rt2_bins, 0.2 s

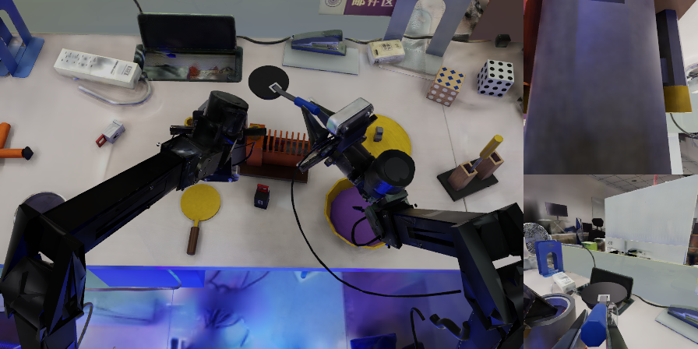R 458 -91 207, 79 60 15, 60 -80 1, 15. L 494 68 132, 78 -2 -62, 4 100 1, 26. Camera -11 8 840, 47 -2 -88, -2 -100 1

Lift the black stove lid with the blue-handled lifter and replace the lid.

0 128 128 128 128 128 128 255 120 129 142 128 128 128 177
